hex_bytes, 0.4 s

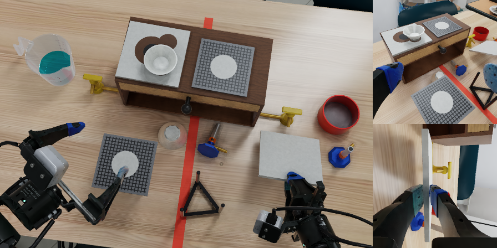R 195 820 165, -19 43 88, 8 -89 45, 6. L -130 664 180, 68 23 69, 71 0 -70, 94. Camera 899, 0 95 31, 100 0 0

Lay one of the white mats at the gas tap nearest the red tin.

7CB74184A8207D881ECB8800800800800800800000
